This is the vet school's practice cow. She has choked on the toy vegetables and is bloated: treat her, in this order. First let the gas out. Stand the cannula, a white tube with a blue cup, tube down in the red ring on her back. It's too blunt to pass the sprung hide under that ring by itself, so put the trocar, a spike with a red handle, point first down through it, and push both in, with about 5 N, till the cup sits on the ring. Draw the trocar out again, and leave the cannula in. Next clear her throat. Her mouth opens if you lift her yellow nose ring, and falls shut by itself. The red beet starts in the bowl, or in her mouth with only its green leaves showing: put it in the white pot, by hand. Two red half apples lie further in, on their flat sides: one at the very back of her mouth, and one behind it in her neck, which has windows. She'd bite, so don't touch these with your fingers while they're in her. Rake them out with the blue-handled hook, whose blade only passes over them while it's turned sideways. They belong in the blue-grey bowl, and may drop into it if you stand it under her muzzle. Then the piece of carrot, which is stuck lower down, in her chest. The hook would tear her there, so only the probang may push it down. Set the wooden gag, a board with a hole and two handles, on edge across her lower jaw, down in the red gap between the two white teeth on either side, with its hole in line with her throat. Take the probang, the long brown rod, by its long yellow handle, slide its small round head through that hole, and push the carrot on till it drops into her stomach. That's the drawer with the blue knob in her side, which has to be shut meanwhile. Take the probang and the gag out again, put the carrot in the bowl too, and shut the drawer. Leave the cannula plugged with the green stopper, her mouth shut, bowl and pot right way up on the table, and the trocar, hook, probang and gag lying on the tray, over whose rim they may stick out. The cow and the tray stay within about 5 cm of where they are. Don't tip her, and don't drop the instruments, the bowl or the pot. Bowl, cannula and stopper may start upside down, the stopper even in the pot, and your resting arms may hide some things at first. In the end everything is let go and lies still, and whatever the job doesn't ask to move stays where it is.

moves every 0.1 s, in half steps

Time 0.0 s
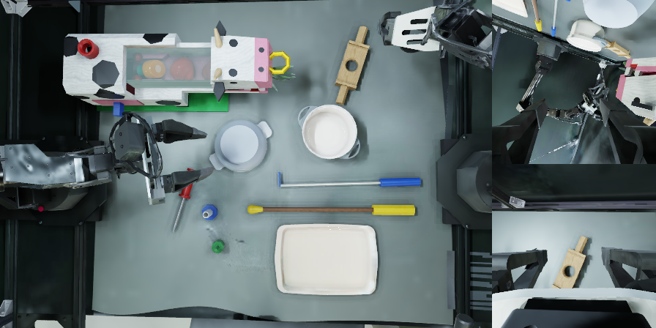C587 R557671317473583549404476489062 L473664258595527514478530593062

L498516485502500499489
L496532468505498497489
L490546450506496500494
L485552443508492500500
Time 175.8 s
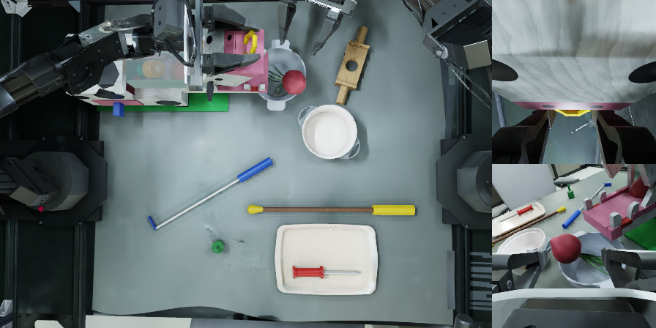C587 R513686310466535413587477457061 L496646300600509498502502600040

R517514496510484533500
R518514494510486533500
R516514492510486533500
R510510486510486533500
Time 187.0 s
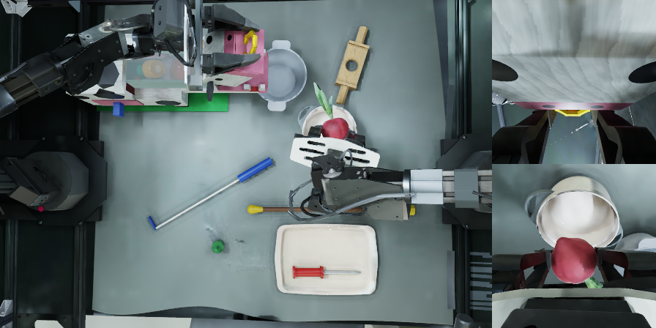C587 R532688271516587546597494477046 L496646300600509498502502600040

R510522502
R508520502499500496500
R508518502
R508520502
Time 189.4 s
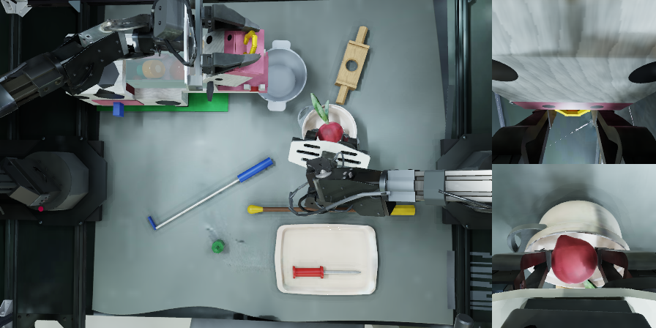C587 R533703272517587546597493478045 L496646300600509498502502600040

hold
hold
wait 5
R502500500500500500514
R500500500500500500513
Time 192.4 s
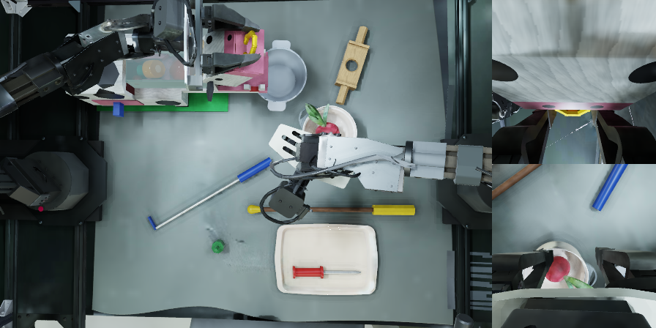C587 R515686259493600503584508446048 L496646300600509498502502600040

R450508485471526524500
R450508485469526523500
R452508486469526523500
R451510488469526523500
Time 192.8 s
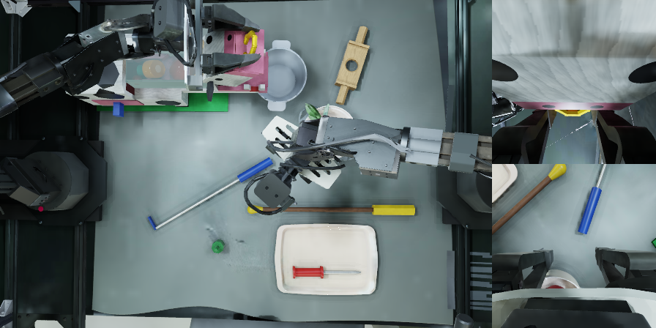C587 R507687256478597487574508433048 L496646300600509498502502600040

R450510487469526523500
R450514487470528521500
R448512487472528522500
R448518487472526522500
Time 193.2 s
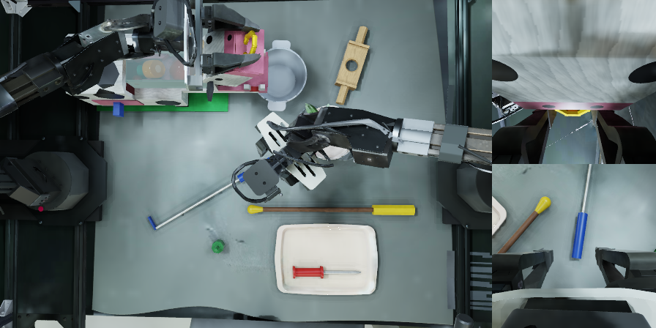C587 R499690253463590475562504421048 L496646300600509498502502600040

R448520485472526522500
R454528486477522517500
R461528490484518513500
R469524490488514507500
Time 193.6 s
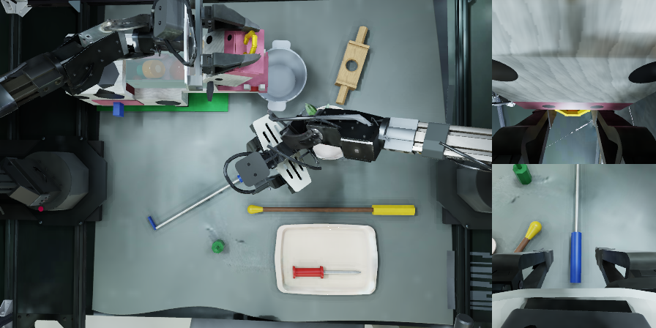C587 R492695251452583470552499414048 L496646300600509498502502600040

R476520490490510506500
R484512490495504505500
R486508490
R487510493
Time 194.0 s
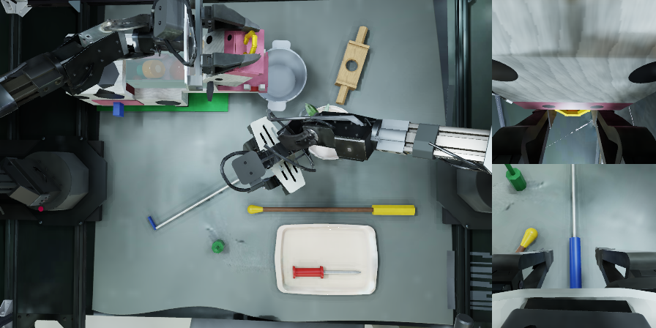C587 R490698250450581469549497413048 L496646300600509498502502600040

R487512493
R485510494
R485510494
R483506494
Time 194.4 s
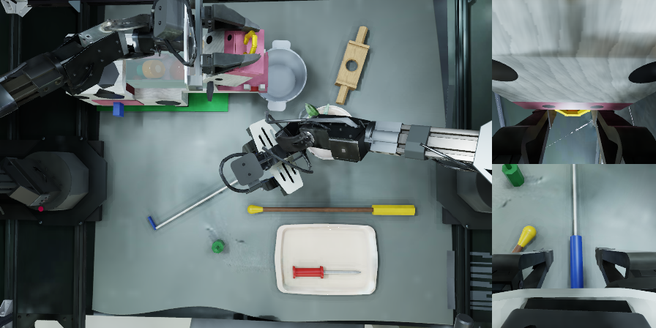C587 R490701249451581469549496413048 L496646300600509498502502600040

R484498496
R484490498500500506500
R485488500500500506500
R486490497
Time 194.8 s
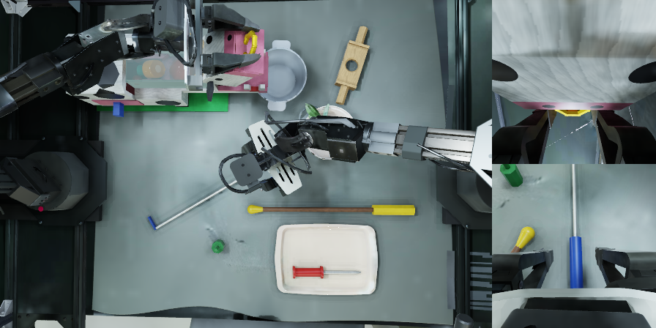C587 R489702249450581469549497413048 L496646300600509498502502600040

R490490498
R490490498
R490490498
R490490498
R490490498
R490490498
R491490496
R490490500
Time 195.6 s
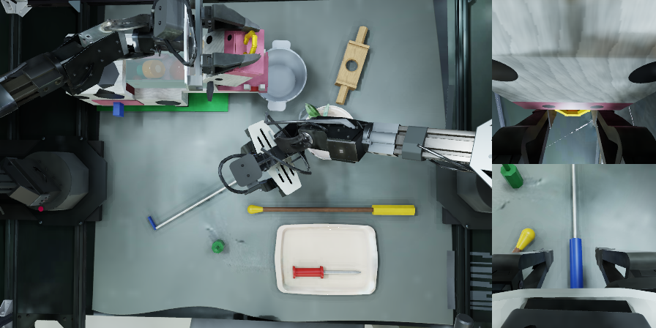C587 R488702248450581469549497413048 L496646300600509498502502600040

R494494499
R493494502
R494494500
R494494500
R496494501
R494494500
R496494501
R496494501
R496494501
R494494500
R494494500
R496494501
R496494501
R488512497
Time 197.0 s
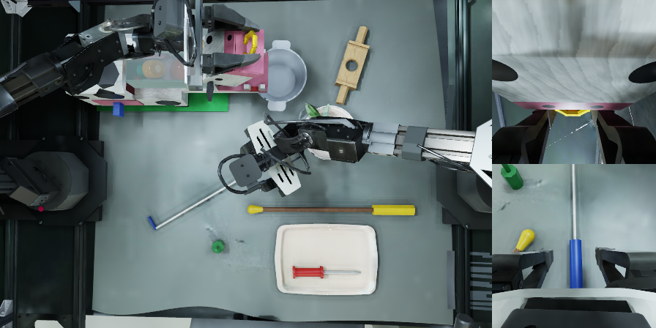C587 R488702248449580469549497413048 L496646300600509498502502600040

R483526494
R485526494
R485522494
R484520496
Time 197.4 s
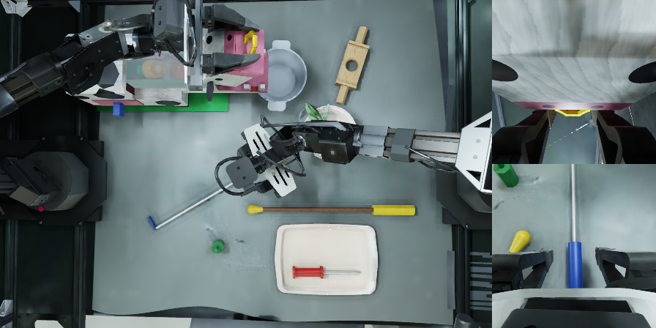C587 R486706247449580469549497413048 L496646300600509498502502600040

R486520497
R489512495501498502500
R491510496
R489510495
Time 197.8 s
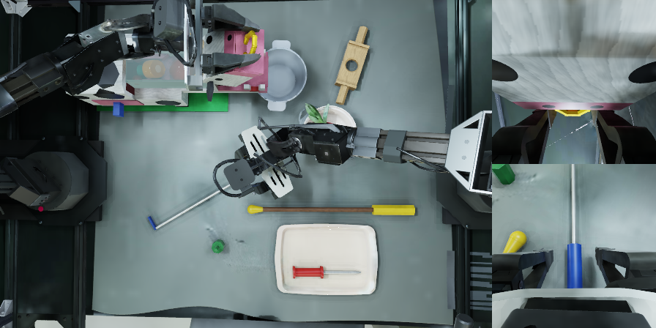C587 R485709247449580469550498413048 L496646300600509498502502600040

R490514498
R492510498
R494502499500500500460
R496500499500500500460
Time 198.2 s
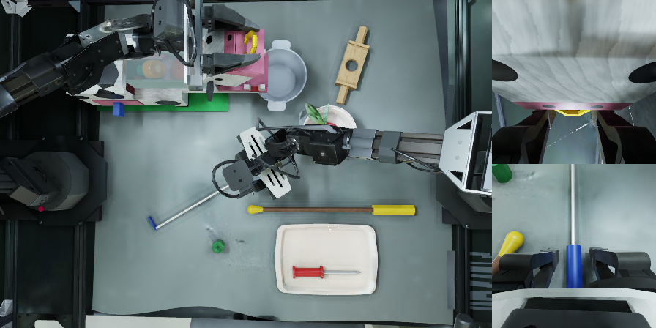C587 R484710247449580469550498413026 L496646300600509498502502600040

R496498499500500500466
R496500499500500500484
R496498499500500500483
R498500500500502500483
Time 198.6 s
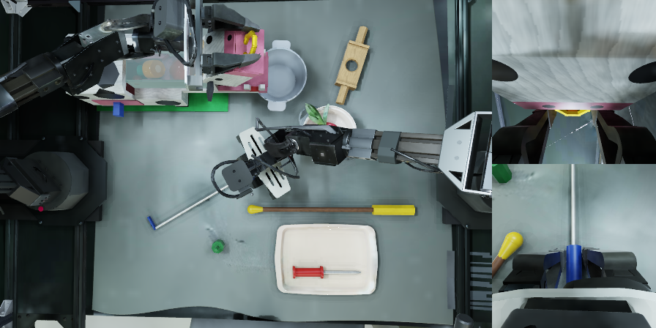C587 R484710247449580469550499413017 L496646300600509498502502600040

R500500500
R504500499
R506500500
R506502500
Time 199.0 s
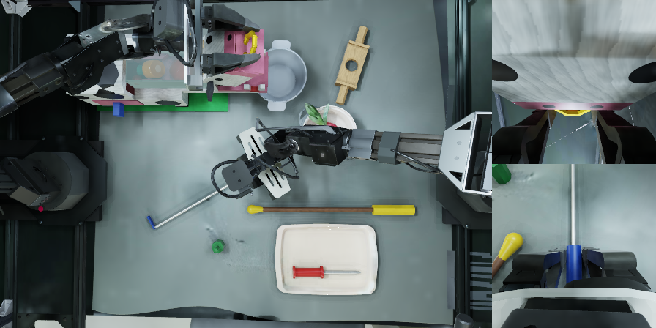C587 R483710246449580469549498413018 L496646300600509498502502600040

R504502501
R504500499
R504500499
R506502500
R506502500
R504500499
R504500499
R506500501
R504500499
R506502500
R506502500
R504500499
R504500499
R504500499
R506500501
R504500499
hold
R506500501
R506500501
R504500499
R504500499
R506502500
R506502500
R500470502
R495438503501500502490
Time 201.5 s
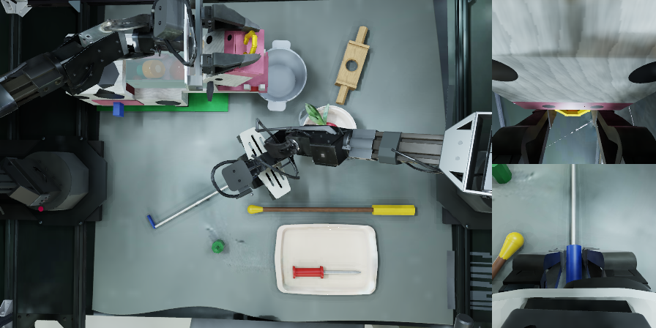C587 R484710246450581469549498413018 L496646300600509498502502600040

R504416509
R513406516501502504490
R543410535500506502490
R569418552498510500490
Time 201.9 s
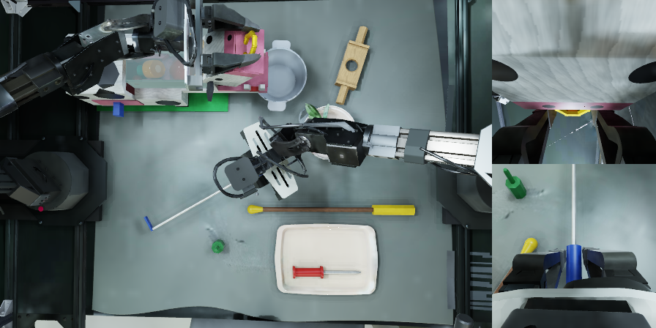C587 R488696248449580469549498413018 L496646300600509498502502600040

R580438561496514499490
R579454557496514499490
R577466548496512499490
R552476531498508500490
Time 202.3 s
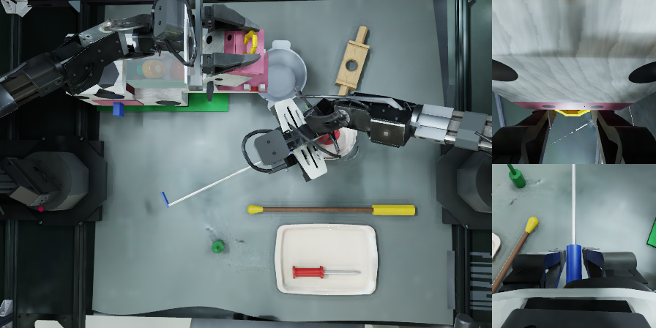C587 R500688258447580472542496409018 L496646300600509498502502600040

R552480531498508500490
R564484534498508500490
R574478543498510500490
R555484536498510500490
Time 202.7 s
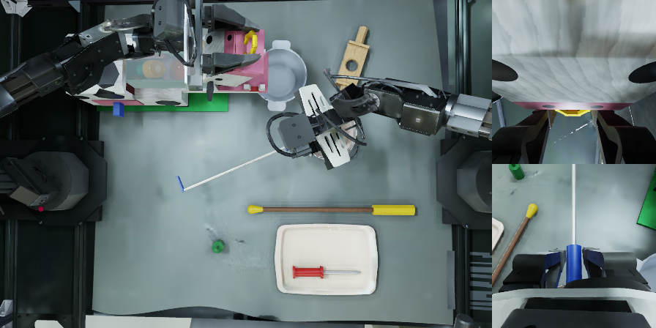C587 R510685264446580474538495408018 L496646300600509498502502600040

R556488531498510500490
R564490532498510500490
R575486539496512501490
R556492532496510499490
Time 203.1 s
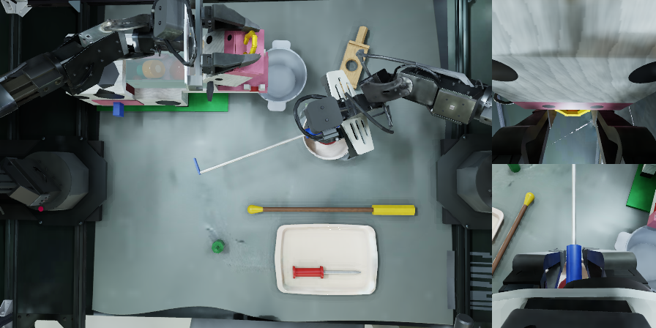C587 R520682270444579476533495406018 L496646300600509498502502600040

R556492531496510499490
R565494529498510500490
R577492538498512500490
R559496529498510500490
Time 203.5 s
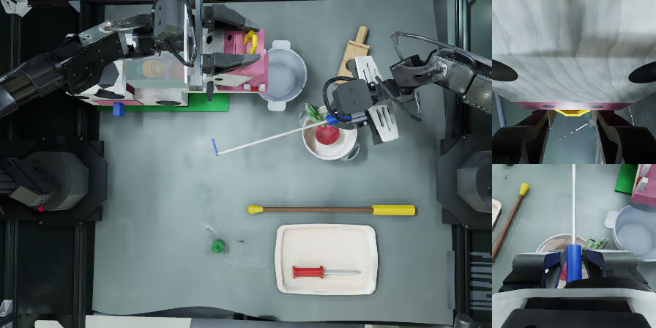C587 R530680275442579479528495404018 L496646300600509498502502600040

R560496525496510499490
R566494527496512499490
R578494536496516499490
R557500527498512500490
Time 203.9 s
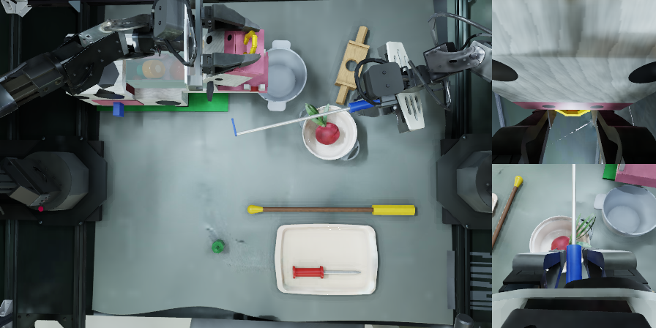C587 R541678281440579483521495402018 L496646300600509498502502600040

R558502523499510498490
R564500524498512500490
R578498534496516499490
R558500525496512499490
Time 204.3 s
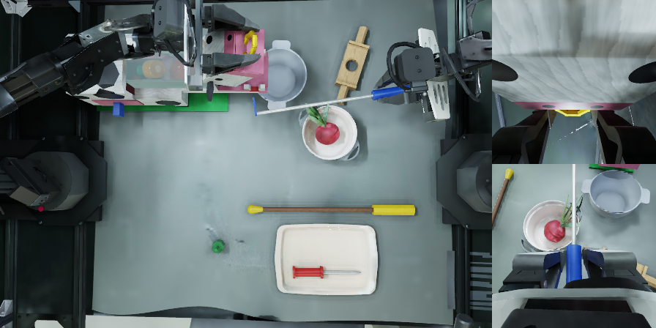C587 R551676287439578488514496401018 L496646300600509498502502600040

R558502523497512497490
R564504524497514497490
R566504527497516497490
R557506529499518498490
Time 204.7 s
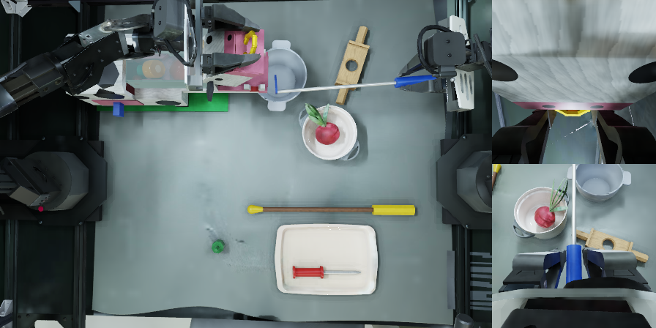C587 R561675292439579494506497400018 L496646300600509498502502600040

R550508529499516496490
R518508525499514496490
R489508520497510495490
R460506511
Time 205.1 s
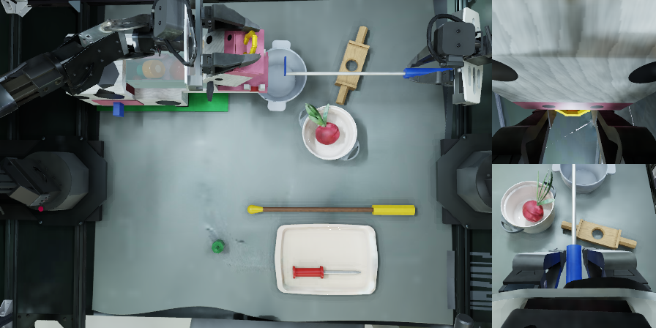C587 R564675296440580499498498400018 L496646300600509498502502600040

R454504509
R457504506
R468504504
R474504504500502500490
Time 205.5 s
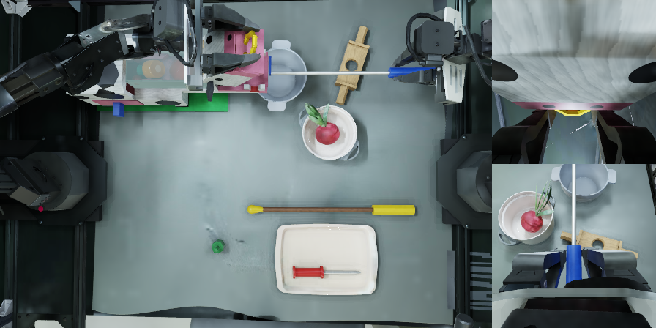C587 R557675296441580499499498400018 L496646300600509498502502600040

R478504505
R479502503
R479504503
R481504503
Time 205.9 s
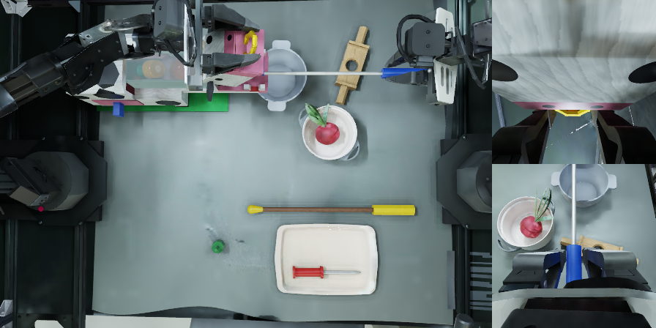C587 R554675296440580500498498400018 L496646300600509498502502600040

R481504503
R485504502
R491504504
R495504503
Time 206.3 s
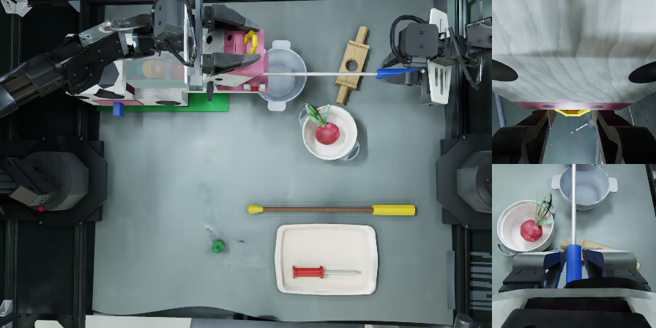C587 R552675295440580500499498400018 L496646300600509498502502600040

R497504505
R497504503
R497504503
R497504503
R497504503
R497502503
R499502504
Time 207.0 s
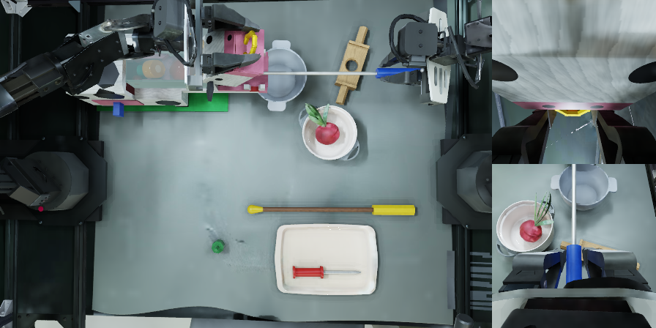C587 R551675296440580499498498400018 L496646300600509498502502600040

hold
R499504504
R499502504
hold
R500504502
hold
R500504502
R500504502
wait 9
R494500500
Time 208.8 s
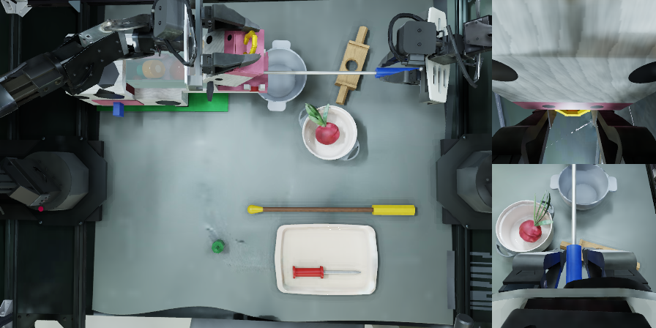C587 R551676296441580499498497400018 L496646300600509498502502600040

R489498501
R485496502501498502490
R483498502
R483498502
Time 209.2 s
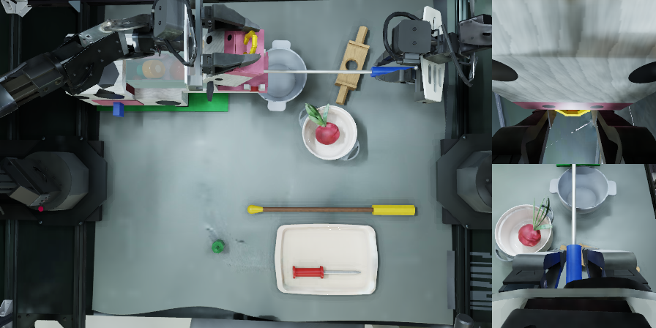C587 R549675296440580499498498400018 L496646300600509498502502600040

R481496501
R483496504502500500490
R487498503
R487498503
